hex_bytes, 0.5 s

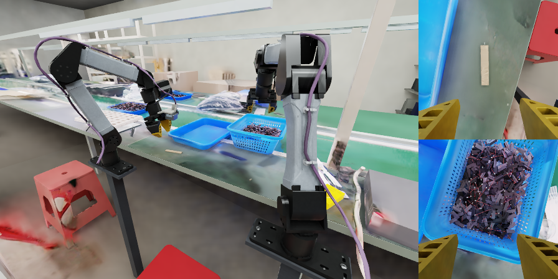R 220 198 765, 10 88 47, 98 0 -21, 65. L -203 296 752, 31 95 -9, -29 0 -96, 62. Camera 397, 0 40 91, 100 0 0

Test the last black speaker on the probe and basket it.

8018037FD8008008004DD8067FF8067F87FB7FF53E
